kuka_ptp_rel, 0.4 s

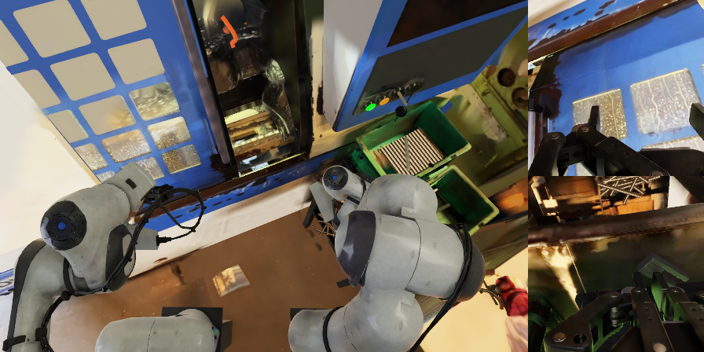R joints -16 15 0 -144 -74 162 124, 453 -339 25, 15 -35 -92, 94 34 2, 14. L joints 2 -64 7 -161 5 127 5, 351 260 391, 49 0 -87, 2 100 1, 88. Camera 76 -40 1143, 38 2 -93, 1 -100 -1

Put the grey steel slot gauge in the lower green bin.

R: PTP_REL {A1 0.44, A2 0.78, A3 2.32, A4 1.89, A5 11.83, A6 -3.79, A7 -4.07}
R: GRIP(67.3)
